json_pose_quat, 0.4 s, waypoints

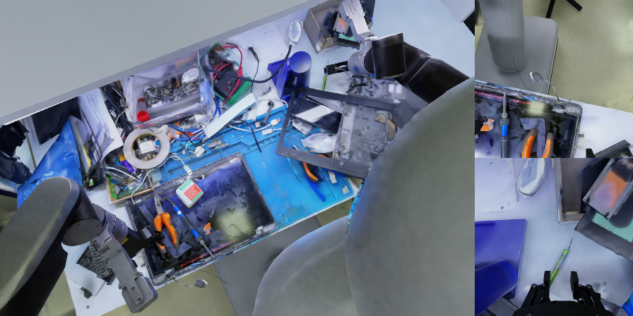R 456 -335 59, 48 -9 -87, -17 -98 0, 28. L 209 313 98, -31 -7 -95, -24 97 1, 67. Camera 129 123 819, 26 -12 -96, -43 -90 0
{"right": {"position": [0.456, -0.335, 0.059], "rotation": [0.023, 0.964, -0.085, 0.252], "gripper": 0.028}, "left": {"position": [0.209, 0.313, 0.098], "rotation": [0.158, 0.122, -0.980, 0.016], "gripper": 0.067}}

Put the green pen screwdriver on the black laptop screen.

{"right": {"position": [0.466, -0.330, 0.038], "rotation": [0.057, 0.942, -0.243, 0.223], "gripper": 0.027}, "left": {"position": [0.209, 0.312, 0.098], "gripper": 0.068}}
